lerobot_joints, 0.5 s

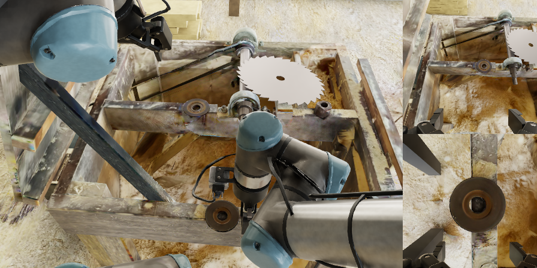R joints -29 -82 -145 -43 90 -208, 265 -47 32, 1 0 -100, 100 -1 1, 88. L joints -76 -54 -112 -76 84 -168, 374 183 405, 45 1 -89, 2 -100 0, 87. Camera -111 3 753, 65 9 -75, 9 -100 -4
{"right_j1.pos": -29.2, "right_j2.pos": -81.7, "right_j3.pos": -145.2, "right_j4.pos": -43.2, "right_j5.pos": 89.9, "right_j6.pos": -208.1, "right_grip.pos": 100, "left_j1.pos": -75.5, "left_j2.pos": -54.5, "left_j3.pos": -112.5, "left_j4.pos": -76.4, "left_j5.pos": 84.2, "left_j6.pos": -168.1, "left_grip.pos": 99}

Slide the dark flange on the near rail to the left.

{"right_j1.pos": -29.0, "right_j2.pos": -85.6, "right_j3.pos": -145.6, "right_j4.pos": -38.9, "right_j5.pos": 89.9, "right_j6.pos": -208.0, "right_grip.pos": 47, "left_j1.pos": -75.5, "left_j2.pos": -54.5, "left_j3.pos": -112.5, "left_j4.pos": -76.4, "left_j5.pos": 84.2, "left_j6.pos": -168.1, "left_grip.pos": 100}
